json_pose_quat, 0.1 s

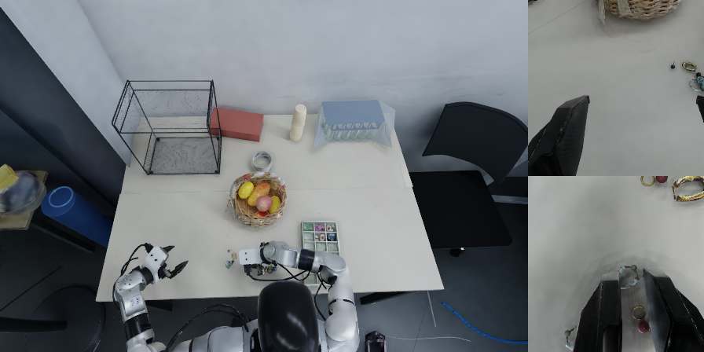R 239 78 12, -4 50 -86, 100 9 0, 13. L 249 303 144, 61 -61 -50, -70 -71 1, 63. Camera 23 56 1056, 48 -3 -88, -4 -100 1
{"right": {"position": [0.239, 0.078, 0.012], "rotation": [0.193, -0.652, -0.711, -0.177], "gripper": 0.013}, "left": {"position": [0.249, 0.303, 0.144], "rotation": [0.193, 0.802, -0.327, 0.461], "gripper": 0.063}}

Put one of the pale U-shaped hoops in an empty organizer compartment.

{"right": {"position": [0.238, 0.077, 0.014], "rotation": [0.194, -0.653, -0.711, -0.175], "gripper": 0.000}, "left": {"gripper": 0.064}}
